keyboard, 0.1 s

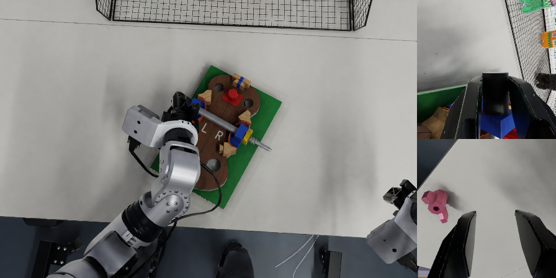R 311 734 62, 1 98 19, -70 -13 70, 36. L -55 743 242, -7 59 80, 35 -74 57, 22. Camera 823, 0 97 23, 100 0 0

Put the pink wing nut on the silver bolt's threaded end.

R> d5 f1 s2 i1 q2 l1 x1 L> x11
